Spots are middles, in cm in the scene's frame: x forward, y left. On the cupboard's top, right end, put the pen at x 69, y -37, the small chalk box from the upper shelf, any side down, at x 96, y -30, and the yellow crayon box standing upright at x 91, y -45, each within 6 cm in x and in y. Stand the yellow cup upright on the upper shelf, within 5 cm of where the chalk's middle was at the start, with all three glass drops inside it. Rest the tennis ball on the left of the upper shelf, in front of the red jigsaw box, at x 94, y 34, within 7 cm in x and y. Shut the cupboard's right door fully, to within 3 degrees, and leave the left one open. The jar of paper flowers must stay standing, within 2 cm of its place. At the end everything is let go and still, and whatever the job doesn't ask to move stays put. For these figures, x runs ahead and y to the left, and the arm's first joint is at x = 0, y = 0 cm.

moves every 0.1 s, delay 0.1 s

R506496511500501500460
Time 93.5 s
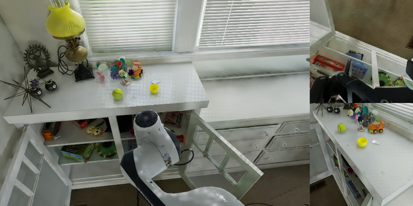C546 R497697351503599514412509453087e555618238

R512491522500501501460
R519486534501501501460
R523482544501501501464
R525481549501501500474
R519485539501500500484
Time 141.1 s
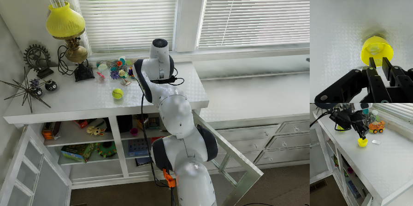C546 R501687471493594533402500480018e526642332

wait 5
R501505501
R500509501
R500512501
R500515501
R500516501
R500515502
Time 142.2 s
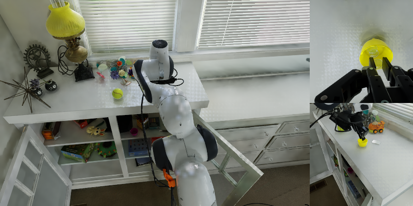C546 R500689471493595531402500480018e525642333

R500512503
R500508503
R500505503503500500514
R499504503503500500509
R499504502502500500509
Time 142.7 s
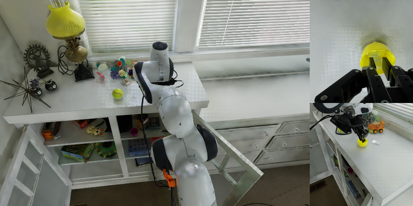C546 R501691471493595531402499480022e525642333

R499503501
R500502500
hold
hold
R499499497
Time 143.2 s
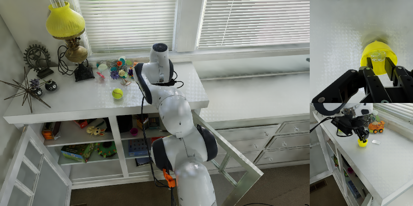C546 R501693472493594533402500480026e525642332

R500498497
R501499498
R501488499
R501478500
R491470496502499500540
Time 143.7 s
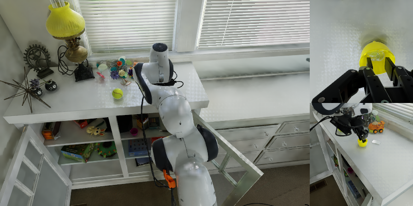C546 R500691471492594533402499480026e525640331

R480466490503497500540
R469474484504495501540
R462484479505494501540
R460493477506494501538
R460499476507494501529
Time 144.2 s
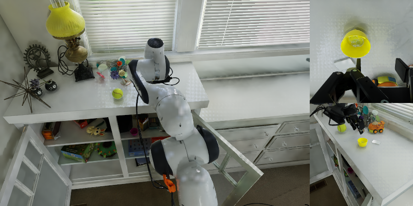C546 R490681468488591539403498475063e524636326

R468501477506494500519
R469500476506494500510
R468498476507494500500
R465497476507494501500
R462496475507493501500
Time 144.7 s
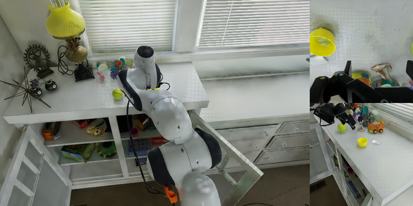C546 R474680461481587545406497467087e522628317

R464496476507494501500
R468497479507494500500
R480498486505496499500
R484498489505497499500
R487497492504498500500
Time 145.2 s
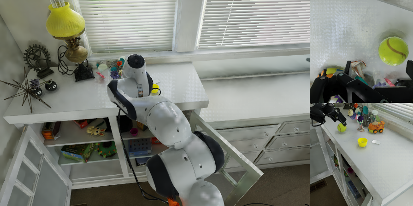C546 R460679452475583550409498459087e522624310

R487497494504498500500
R487497495503499499500
R489497496503499499500
R493497499
R494497500
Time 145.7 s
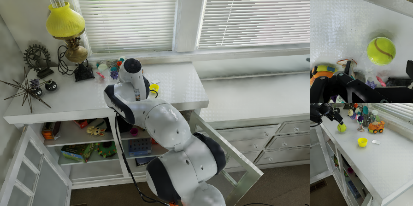C546 R455679449473581552410498455087e522623308

R495497500502500499500
R493497500503500500500
R492497499
R494497500
R496497501
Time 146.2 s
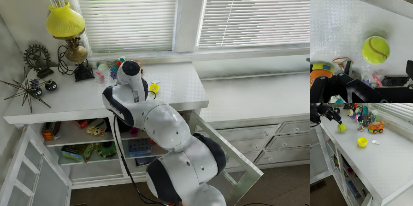C546 R453678448471579553411499454087e522622307

R498497503
R500497504
R500497504
R500497504
R499497504
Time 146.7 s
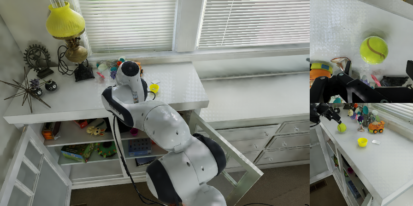C546 R452678447471579554411499454087e522622306

R499498503
R499498503
R499498503
R500498503
R500499503
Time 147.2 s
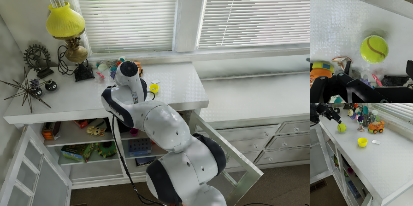C546 R452678448472579555411500455087e522622306

R500500503
R500501502
R500502502
R500502502
R499502502
R499502502
R499502501
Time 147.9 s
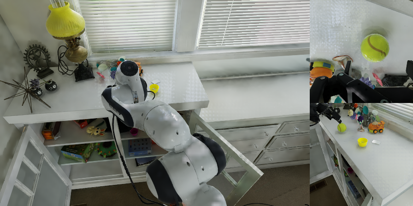C546 R452677448472579555411500455087e522622307

hold
hold
hold
hold
hold
hold
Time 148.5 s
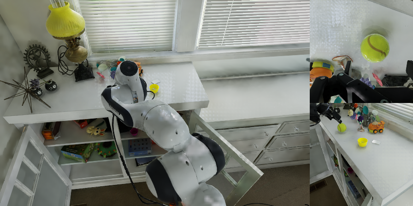C546 R452678449472579555411500455087e521623307

hold
R498509503
R495518508
R492528512
R489534517
R488531519
R487526519502499502500
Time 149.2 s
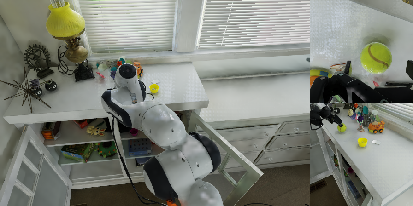C546 R451686450474581553411500455087e519625310

R489517517503499502500
R490511515503499502500
R492504511503499502500
R494500508502499503500
R495497506502499503500
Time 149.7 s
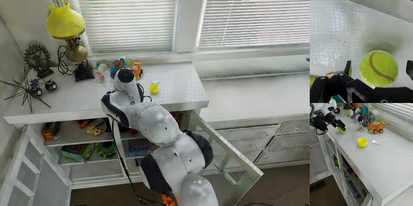C546 R448693454474581553411501455087e517629315

R496497505502499503500
R496497504502499502460
R496498503502499502460
R496499502502499502460
R497500501501499501460
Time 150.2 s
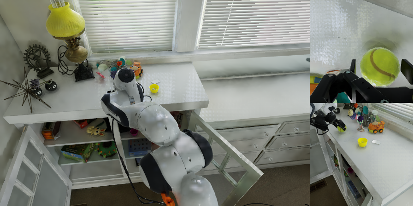C546 R448692455473580554411500455069e517629315

R499501500500499500460
R500501500500499500460
R500501500500500500460
R500501500500500500460
hold
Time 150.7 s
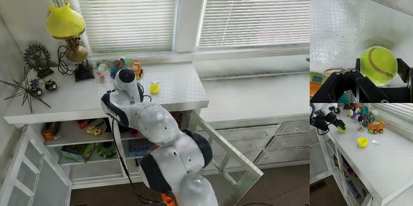C546 R447692456472579554411500454060e516629315

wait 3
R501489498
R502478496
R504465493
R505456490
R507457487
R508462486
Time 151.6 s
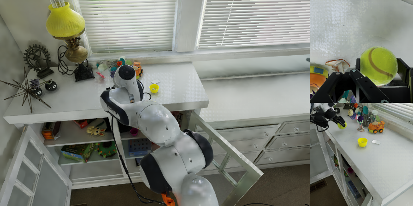C546 R447685456471578556411499454060e517629315

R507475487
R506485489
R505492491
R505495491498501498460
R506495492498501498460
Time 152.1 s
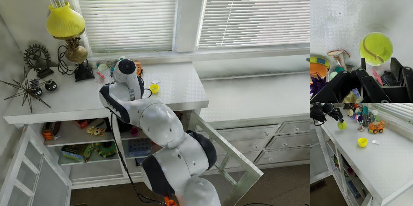C546 R447678455470577556411499454041e518627313

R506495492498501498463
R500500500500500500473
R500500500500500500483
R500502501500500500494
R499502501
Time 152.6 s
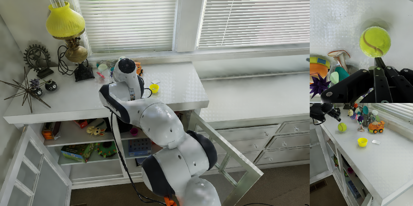C546 R448678454471578555411499454000e518626312

R499502501
R499502501500500500540
R500502501500500500540
R499502501500500500540
R500502501500500500540
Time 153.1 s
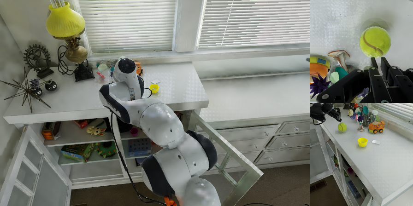C546 R448678454471578555411499454018e518626312

R499502501500500500540
R500502501500500500540
R500502501500500500540
R500502501500500500536
R500501501500500500526
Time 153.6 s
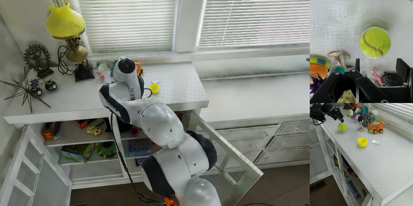C546 R448678454471578555411499454066e518626312

R500500501500500500516
R500499501500500500507
hold
hold
hold
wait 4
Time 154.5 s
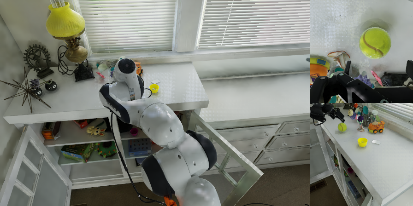C546 R448678454471578555411499454087e518627313

R499510501
R498521501
R498529502
R498531502
R499527502501500500500
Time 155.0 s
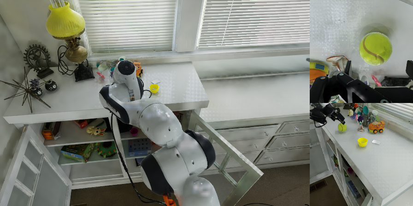C546 R447683455471579554411499454087e518628314

R500518501
R499513501
R499511501
R499510501
R499511502
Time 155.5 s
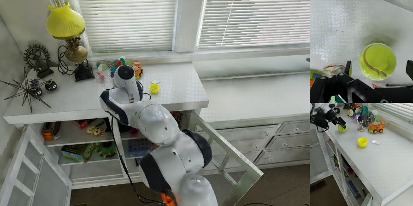C546 R447690456472580553411500454087e516630316

R499508501
R499508502
R498507503
R498507503
R498505503
